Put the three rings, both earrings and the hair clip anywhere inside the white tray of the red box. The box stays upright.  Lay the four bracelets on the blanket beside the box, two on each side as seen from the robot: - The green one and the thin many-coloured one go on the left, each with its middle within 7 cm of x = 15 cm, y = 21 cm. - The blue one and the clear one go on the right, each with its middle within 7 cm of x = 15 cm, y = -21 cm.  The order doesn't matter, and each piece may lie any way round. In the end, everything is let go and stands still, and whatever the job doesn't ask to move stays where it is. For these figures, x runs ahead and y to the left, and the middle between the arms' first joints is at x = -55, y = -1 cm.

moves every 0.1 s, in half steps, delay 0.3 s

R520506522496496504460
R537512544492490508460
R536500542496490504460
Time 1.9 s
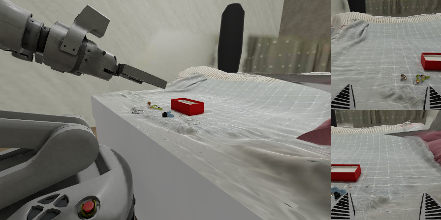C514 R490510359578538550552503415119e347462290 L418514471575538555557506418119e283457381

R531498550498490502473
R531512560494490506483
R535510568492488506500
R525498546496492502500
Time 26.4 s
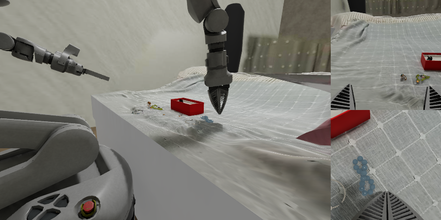C514 R558544411519598508598481494000e490435346 L418514471575538555557506418119e283457381

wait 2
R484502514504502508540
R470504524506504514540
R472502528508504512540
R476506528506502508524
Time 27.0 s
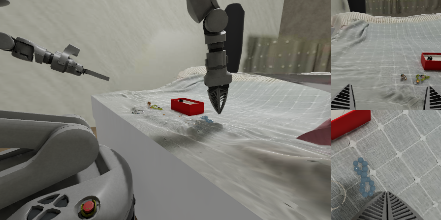C514 R557544412517598508598483493016e489435347 L418514471575538555557506418119e283457381

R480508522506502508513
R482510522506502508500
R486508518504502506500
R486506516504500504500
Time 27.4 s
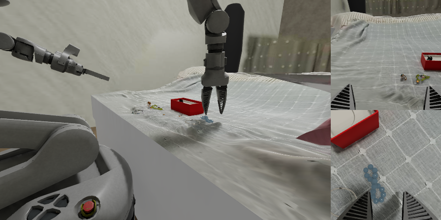C514 R552545416510599511599491490058e488438350 L418514471575538555557506418119e283457381

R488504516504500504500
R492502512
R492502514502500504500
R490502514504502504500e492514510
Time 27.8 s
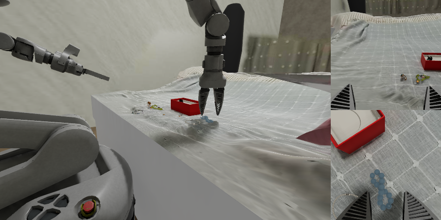C514 R550547417507599513599494489058e487440351 L418514471575538555557506418119e283457381

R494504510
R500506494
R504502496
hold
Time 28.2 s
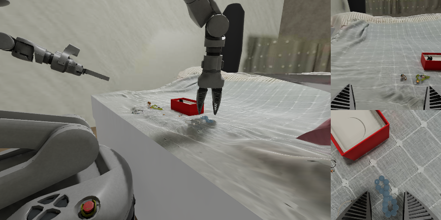C514 R548547420505599516599497488058e486442352 L418514471575538555557506418119e283457381

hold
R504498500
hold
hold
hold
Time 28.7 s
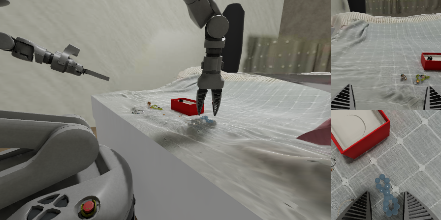C514 R548548420505599515599497488058e486443352 L418514471575538555557506418119e283457381

R500512500
R500524500
R498526502e484530518
R496522504e484528518
R492524492e488518514
R494516496e490510514
